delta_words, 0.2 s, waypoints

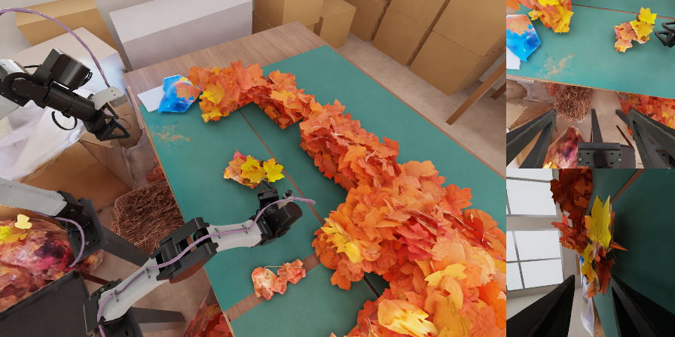R 37 769 410, -20 20 96, 7 98 -19, 43. L -399 519 486, 39 88 28, 60 -1 -80, 90. Camera 838, 0 84 54, 100 0 0

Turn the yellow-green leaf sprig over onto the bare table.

R left 1 away 23 cw 1 tipright 1 close 1 L right 0
